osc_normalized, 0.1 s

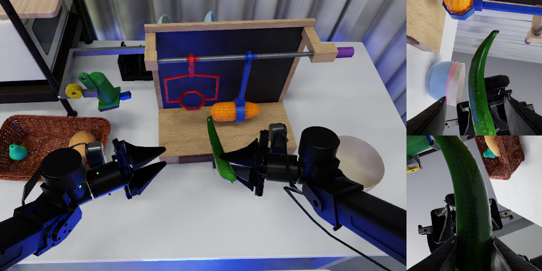R 265 -68 186, 21 97 -15, -35 -7 -94, 24. L 276 66 184, 47 -88 -13, 17 -6 98, 46. Camera -4 -4 699, 55 -4 -84, -3 -100 3

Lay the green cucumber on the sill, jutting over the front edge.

[0.015, -0.061, -0.021, -0.107, -0.014, -0.003, 0.68, 0.021, 0.056, -0.016, 0.080, -0.057, 0.036, -0.18]
